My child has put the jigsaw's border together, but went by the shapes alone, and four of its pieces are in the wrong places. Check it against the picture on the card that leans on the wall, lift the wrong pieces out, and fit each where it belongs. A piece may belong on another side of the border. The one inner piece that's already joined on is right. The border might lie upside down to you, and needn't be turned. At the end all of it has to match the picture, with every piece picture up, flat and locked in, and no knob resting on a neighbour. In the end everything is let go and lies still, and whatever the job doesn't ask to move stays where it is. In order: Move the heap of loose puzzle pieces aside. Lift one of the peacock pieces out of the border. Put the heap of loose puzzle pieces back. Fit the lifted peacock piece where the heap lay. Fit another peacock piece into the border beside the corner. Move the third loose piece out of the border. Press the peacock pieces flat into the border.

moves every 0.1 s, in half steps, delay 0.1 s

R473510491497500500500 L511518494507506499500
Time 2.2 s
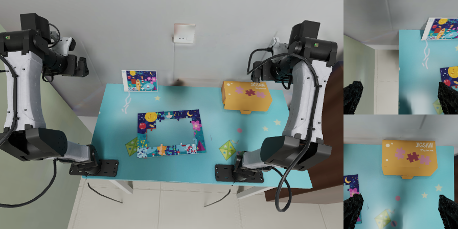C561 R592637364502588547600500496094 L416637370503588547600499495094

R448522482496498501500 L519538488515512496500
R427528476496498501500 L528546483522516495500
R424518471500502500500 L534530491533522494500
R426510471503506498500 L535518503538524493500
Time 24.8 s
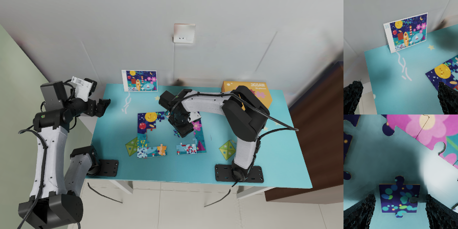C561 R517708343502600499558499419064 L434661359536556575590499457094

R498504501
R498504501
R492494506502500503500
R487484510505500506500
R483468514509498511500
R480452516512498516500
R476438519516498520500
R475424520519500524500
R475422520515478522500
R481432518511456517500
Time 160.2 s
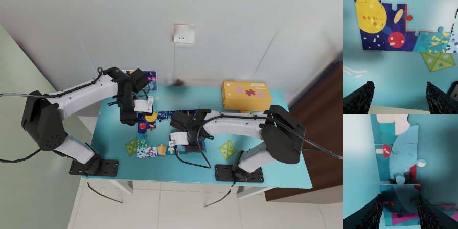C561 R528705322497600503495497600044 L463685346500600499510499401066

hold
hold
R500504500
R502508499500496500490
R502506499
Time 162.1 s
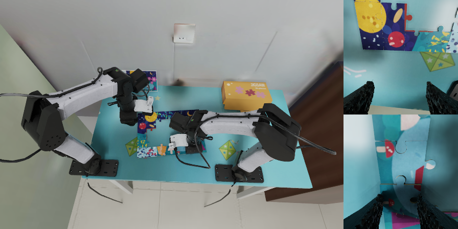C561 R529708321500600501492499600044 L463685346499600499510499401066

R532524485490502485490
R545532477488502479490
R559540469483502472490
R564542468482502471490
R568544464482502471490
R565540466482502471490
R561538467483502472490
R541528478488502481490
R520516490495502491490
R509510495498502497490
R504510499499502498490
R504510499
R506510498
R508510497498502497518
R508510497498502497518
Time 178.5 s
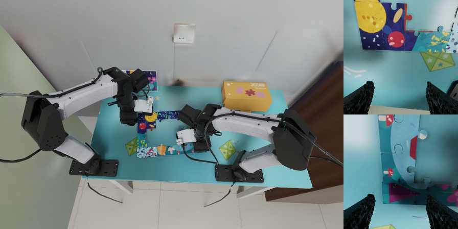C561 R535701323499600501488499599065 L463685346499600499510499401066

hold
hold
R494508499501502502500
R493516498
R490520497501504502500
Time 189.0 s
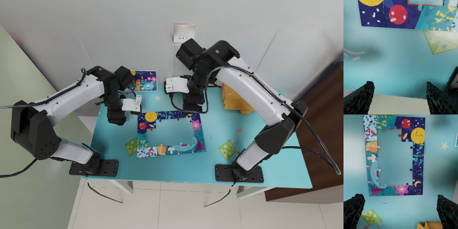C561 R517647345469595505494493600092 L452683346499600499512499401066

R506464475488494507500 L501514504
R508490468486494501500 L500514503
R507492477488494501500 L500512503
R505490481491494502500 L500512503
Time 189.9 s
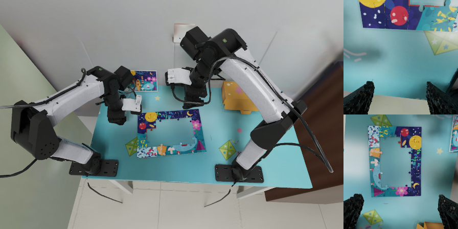C561 R517642345466594503494495600093 L452683346500600500510500401066

R504490486494496502500 L500512500
R503490485494496502500 L500508500
R503490485494496502500 L500504500
R503490485494496502500
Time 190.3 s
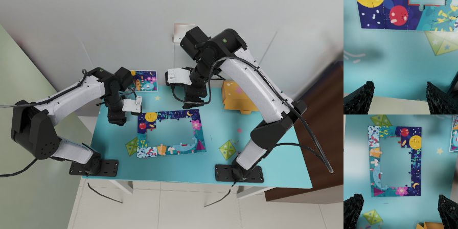C561 R517642345466594503494495600093 L452684346500600499510500400066

R503490485494496502500
R503490485494496502500
R503492485494496502500
R504494486493496501500
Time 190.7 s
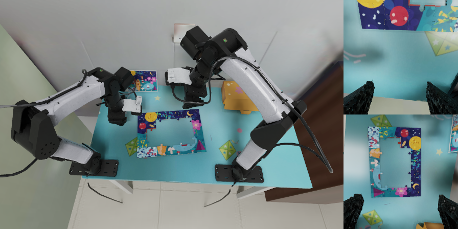C561 R517641345465594503494495600093 L452684346500600500510500400066

R504494486493496501500
R505494483493496501500
R505494483493496501500
R506494485493496501500
R506494485493496501500
R506494485493496501500
R506494485493498501500
R506494485494498499500
R506494485494498499500
R506494485494498499500
R507494487494498499500
R507494487494498499500
R509496485494498499500
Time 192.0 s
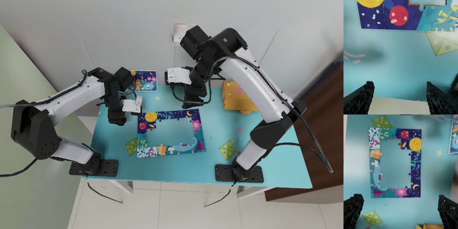C561 R516641345464593503493495600093 L452685346500600500509500400066

R508498484493498498500
R508498484493498498500
R508498484493498498500
R509498485492498499500
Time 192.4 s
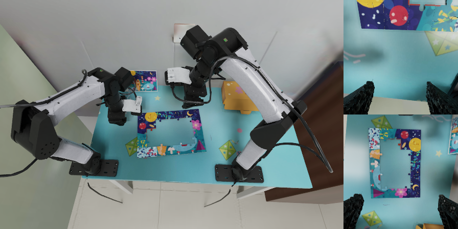C561 R516640345464593503493494600093 L452685346500600500509500400066

R509498485492498499500
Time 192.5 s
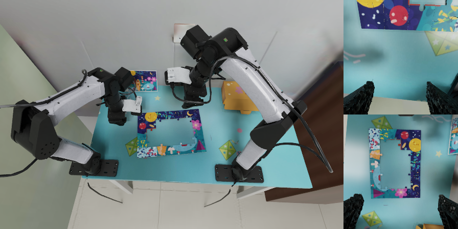C561 R516640345464593503493494600093 L452685346500600500509500400066

done
